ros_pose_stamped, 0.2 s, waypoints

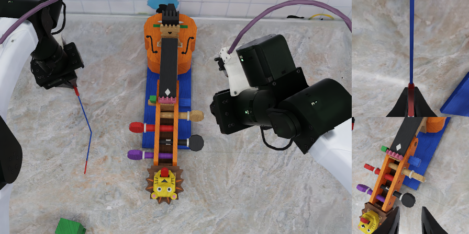R 339 -82 240, 45 38 -81, 42 -89 -19, 22. L 474 231 100, 7 -18 -98, 40 -90 19, 5. Camera 1 8 841, 47 -2 -88, 1 -100 2
right_pose: {position: {x: 0.3393, y: -0.0825, z: 0.2403}, orientation: {x: -0.934, y: -0.181, z: -0.269, w: 0.152}}
right_gripper: {position: 0.0220}
left_pose: {position: {x: 0.4739, y: 0.2314, z: 0.0999}, orientation: {x: 0.974, y: 0.206, z: 0.016, w: 0.094}}
left_gripper: {position: 0.0053}

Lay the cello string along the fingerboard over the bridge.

right_pose: {position: {x: 0.3509, y: -0.0408, z: 0.2937}, orientation: {x: -0.932, y: -0.027, z: -0.309, w: 0.188}}
right_gripper: {position: 0.0230}
left_pose: {position: {x: 0.4547, y: 0.1569, z: 0.1521}, orientation: {x: 0.935, y: 0.218, z: -0.018, w: 0.279}}
left_gripper: {position: 0.0000}
